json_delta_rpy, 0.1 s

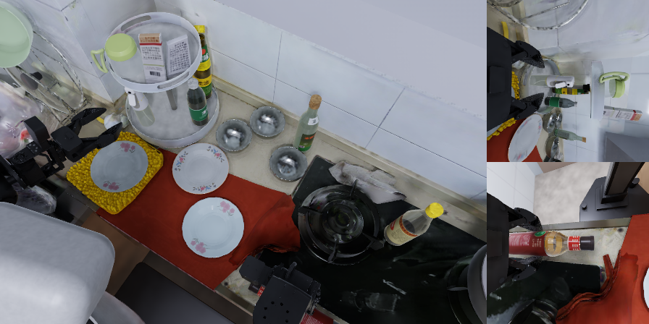R 277 -323 13, -5 -19 -98, 100 0 -5, 59. L 449 371 138, 97 -18 -19, -18 -98 0, 67. Camera 175 -227 974, 37 22 -90, 52 -86 0

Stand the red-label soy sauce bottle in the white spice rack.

{"right": {"position": {"x": -2.8, "y": -0.1, "z": 14.9}, "rotation": {"roll": 0.0, "pitch": 0.5, "yaw": 0.0}, "grip": 0.21}, "left": {"position": {"x": 0.1, "y": 0.1, "z": -0.5}, "grip": 0.73}}
